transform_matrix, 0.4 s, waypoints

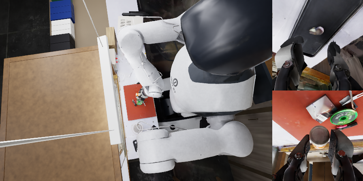R 255 -69 58, 32 -9 -94, 25 97 -1, 31. L 270 267 62, 0 0 -100, -65 76 0, 36. Camera 318 149 1094, -4 -24 -97, -99 16 0
right matrix: -0.912 0.251 0.323 0.255 0.235 0.968 -0.090 -0.069 -0.336 -0.007 -0.942 0.058; gripper: 0.031
left matrix: -0.757 -0.654 0.005 0.270 -0.654 0.757 -0.001 0.267 -0.003 -0.004 -1.000 0.062; gripper: 0.036

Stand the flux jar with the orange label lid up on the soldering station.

right matrix: -0.910 0.249 0.332 0.259 0.233 0.969 -0.088 -0.068 -0.343 -0.003 -0.939 0.077; gripper: 0.000
